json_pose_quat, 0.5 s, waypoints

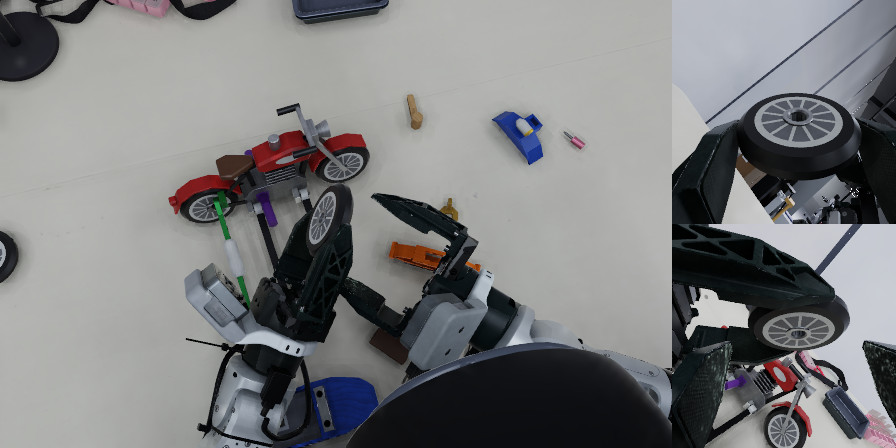R 233 -14 177, 75 66 7, 49 -61 62, 74. L 253 8 179, 66 -61 43, -62 -12 77, 64. Camera 76 54 684, 33 -10 -94, -28 -96 0
{"right": {"position": [0.233, -0.014, 0.177], "rotation": [0.017, -0.523, -0.440, -0.730], "gripper": 0.074}, "left": {"position": [0.253, 0.008, 0.179], "rotation": [0.658, 0.527, 0.077, 0.533], "gripper": 0.064}}

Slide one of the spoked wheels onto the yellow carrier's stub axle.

{"right": {"position": [0.222, -0.023, 0.177], "rotation": [0.017, -0.521, -0.440, -0.731]}, "left": {"rotation": [0.658, 0.526, 0.076, 0.533], "gripper": 0.052}}
